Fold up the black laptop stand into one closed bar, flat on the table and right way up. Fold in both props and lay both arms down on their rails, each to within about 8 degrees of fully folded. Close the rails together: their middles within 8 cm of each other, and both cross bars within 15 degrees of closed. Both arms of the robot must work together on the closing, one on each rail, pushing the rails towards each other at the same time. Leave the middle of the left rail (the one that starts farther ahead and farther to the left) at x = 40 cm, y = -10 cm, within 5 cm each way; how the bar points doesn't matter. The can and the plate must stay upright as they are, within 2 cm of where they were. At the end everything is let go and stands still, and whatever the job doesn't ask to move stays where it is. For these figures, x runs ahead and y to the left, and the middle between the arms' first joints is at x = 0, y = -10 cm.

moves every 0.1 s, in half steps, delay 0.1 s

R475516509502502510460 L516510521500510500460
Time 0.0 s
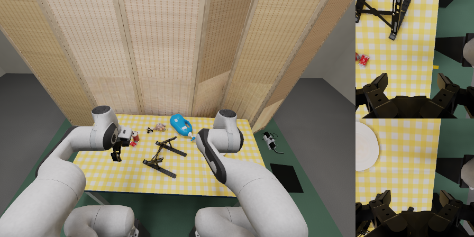C547 R556693361501600496502496400085e556604246 L428690361501600499501499400085e431605243

R451534517503506520460 L531520543501522499460
R430550524503508528460 L545530563500532497460
R438552518502506524460 L542530557497528497460
R435558518501506525460 L547534564497528497460
R430562521501506528460 L548536571497530497460
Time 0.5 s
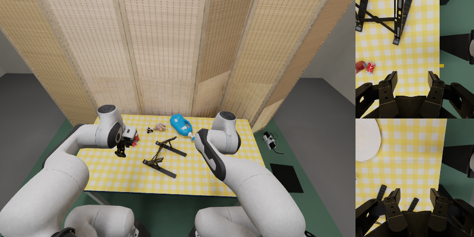C547 R548697365490600500500500400048e557603249 L432692366501600500489500401048e430603249

R421564524501508534460 L556536578498534496460
R437556517499504527466 L547532564496528496466
R437558520499504527476 L548534565496530496475
R433560521501504528485 L550534570497532494485
R423564526502506532495 L556536578497536494494
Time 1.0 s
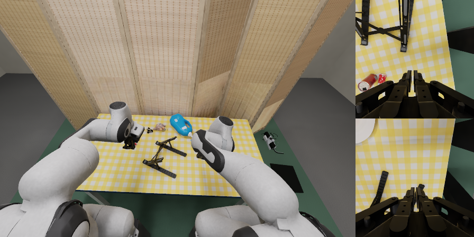C547 R536705369474596503494501400003e560601256 L439697377501600500471500404004e429599263

R441556518501504525500 L547532564497528494500
R443560523501504525500 L550536567497528494500
R441562527503504528500 L553538572498532496500
R433568533504506531499 L558540578498536496499
R451560525503504523499 L550534564498528496499
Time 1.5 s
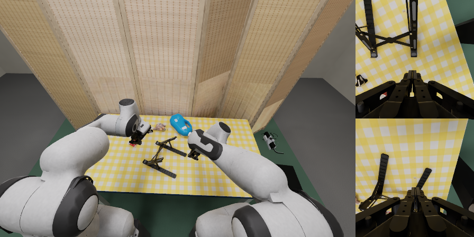C547 R523713373456590507489503401001e562598267 L447702387502600499454501411001e430597276

R457568531502504521499 L550536567497528494499
R457570542502504524499 L553538572497532494499
R453574555505506530499 L557540579498536496499
R467564549503504520499 L548534565498528496499
R476570557503504517499 L550538567498528496499
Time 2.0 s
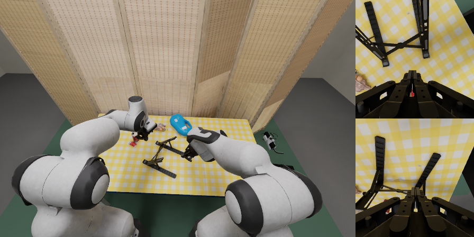C547 R514722378441580511484502401001e560597282 L455706398503600498438501422001e433598290

R476574566503504520499 L552538570498530496499
R471578574503504525499 L557540577498534496499
R479570563502502521499 L548536565498528496499
R485576568503502520499 L551538568497528494499
R486578572503504523499 L553540572498530493499
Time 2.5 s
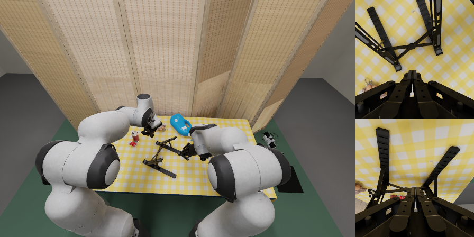C547 R509732387431571516480502402001e552600301 L462711408503600497425501434001e436600302

R486578578505504527499 L554540577498532493499
R493570568505504521499 L548538565500528494499
R497568564505504518499 L545536560498526496499
R497560558503504517499 L542532554498522496499
R495552551505502515499 L538528550498520496499
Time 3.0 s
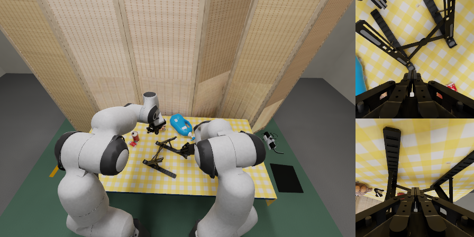C547 R507742397423561519477501403001e545607318 L469716418505600497415502447001e439605314

R495546545503502514499 L534526543498518496499
R497540538505502513499 L528524535497516497499
R496536533503502511499 L525520529497514497499
R495532528504502510499 L522518524497512497499
R495530526503502508499 L519516521497510497499
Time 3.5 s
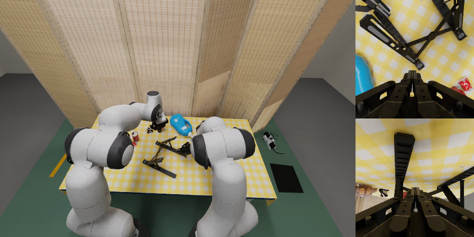C547 R507748403419555521475500403001e543613327 L473718424505600497411503455001e440608320

R493528524503500508499 L519516518496510499499
R495526523503500508499 L519516518496510499499
R495524520503500508499 L516514515496510499499
R496520516503500506499 L513514510496508499499
R497516511 L509512505496506499499
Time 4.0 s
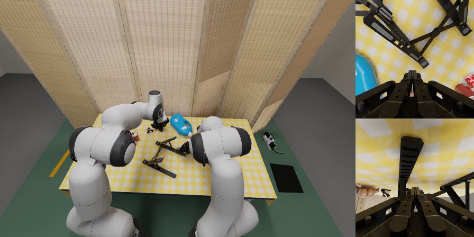C547 R506750406418552522474500403001e543616331 L475720427506600497409504459001e441610323

R497514509 L507510501
R496512507 L506508500
R497512506 L506508500
R497512506 L506508500
R497512506 L506508500
R499512504 L506508500
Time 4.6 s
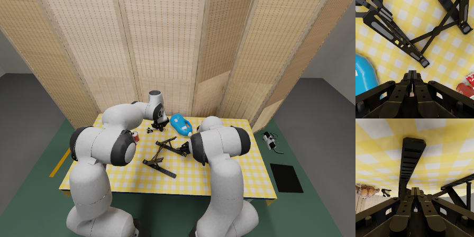C547 R506751406417552522475500403001e542617332 L475720427506600497408504460001e441610323

R499508504 L506506500
R500504503 L506504500
hold
R499496501
R499496501
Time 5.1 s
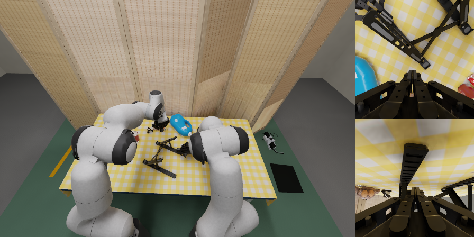C547 R506752407417551522475500403001e542618334 L476721427506600495408504461001e442611325

R497496500
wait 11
R485510516
R468522536
R450528546
R439536552
R435538548
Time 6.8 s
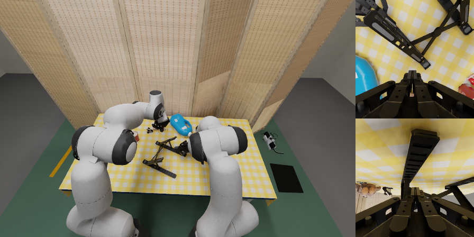C547 R501752411416549523474502403001e541620335 L476721427507600495408504461001e442611325

R432534545496500496499
R432530543494502497499
R432524543493502496499
R432522543494502494499
R432522543494502494499
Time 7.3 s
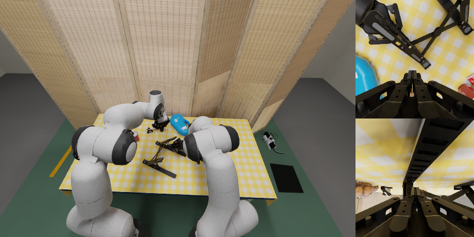C547 R489754417415548523475502403001e537624338 L476721427507600495408504461001e442611325

R451520534494502494499
R471522522494502494499
R507520490496502496499
R532516461496504496499
R545512444496504496499
